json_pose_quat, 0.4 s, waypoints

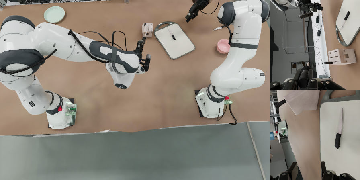R 577 -437 161, -52 71 -47, 20 -44 -88, 45. L 313 -73 277, 89 -42 -16, -15 6 -99, 16. Camera -286 18 1078, 33 -2 -94, -7 -100 0
{"right": {"position": [0.577, -0.437, 0.161], "rotation": [0.481, -0.827, -0.225, 0.184], "gripper": 0.045}, "left": {"position": [0.313, -0.073, 0.277], "rotation": [0.345, -0.409, 0.642, -0.549], "gripper": 0.016}}

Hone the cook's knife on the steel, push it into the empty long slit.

{"right": {"position": [0.593, -0.568, 0.135], "rotation": [0.350, -0.808, -0.463, 0.100]}, "left": {"gripper": 0.000}}
